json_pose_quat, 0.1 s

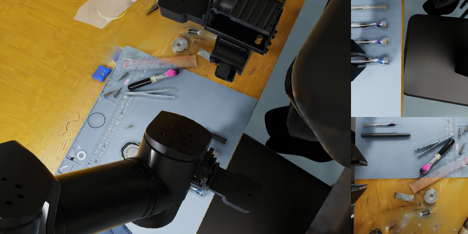R 268 -158 111, 0 0 -100, 14 -99 0, 27. L 237 44 19, 0 1 -100, -14 99 0, 9. Camera 147 192 962, 17 -25 -95, -83 -56 0
{"right": {"position": [0.268, -0.158, 0.111], "rotation": [0.000, 0.998, 0.070, -0.001], "gripper": 0.027}, "left": {"position": [0.237, 0.044, 0.019], "rotation": [0.002, -0.070, 0.998, 0.002], "gripper": 0.009}}

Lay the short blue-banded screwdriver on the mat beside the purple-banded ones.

{"right": {"rotation": [0.000, 0.998, 0.070, 0.000], "gripper": 0.028}, "left": {"position": [0.238, 0.044, 0.019], "rotation": [0.002, -0.071, 0.997, 0.003], "gripper": 0.000}}
